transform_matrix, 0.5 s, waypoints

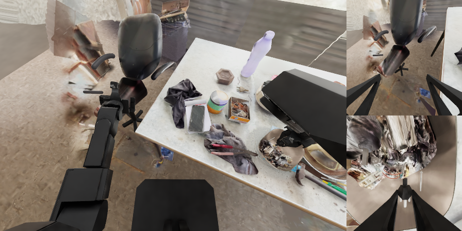R 422 -498 20, -7 16 -98, 93 38 0, 29. L 607 274 105, 85 10 -52, 2 -99 -15, 99. Base. Camera 218 25 615, 50 0 -86, 0 -100 1
right matrix: -0.373 0.925 -0.071 0.422 0.911 0.380 0.162 -0.498 0.177 -0.005 -0.984 0.020; gripper: 0.029
left matrix: 0.532 0.022 0.847 0.607 -0.112 -0.989 0.096 0.274 0.840 -0.146 -0.523 0.105; gripper: 0.099
base: 0.000 0.000 0.000

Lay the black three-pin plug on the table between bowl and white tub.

right matrix: -0.149 0.986 -0.074 0.440 0.974 0.159 0.163 -0.500 0.173 -0.048 -0.984 0.078; gripper: 0.000
left matrix: 0.531 0.022 0.847 0.607 -0.112 -0.989 0.096 0.274 0.840 -0.146 -0.523 0.104
